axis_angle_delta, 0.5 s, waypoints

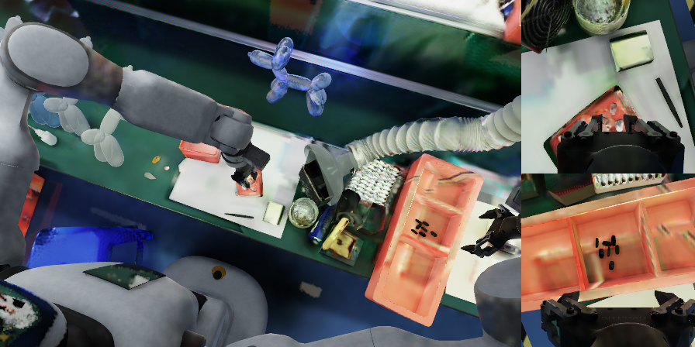R 437 -671 150, 4 10 -99, 94 -35 0, 100. L 410 -77 53, -5 -17 -98, -97 26 0, 30. Camera 144 -198 966, 31 11 -94, 33 -95 0

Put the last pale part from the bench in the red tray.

right position: 0.0 0.0 0.0; gripper: 10.2
left position: 0.0 -0.1 6.6; rotation: -0.59 0.37 0.72 0.3; gripper: 3.1
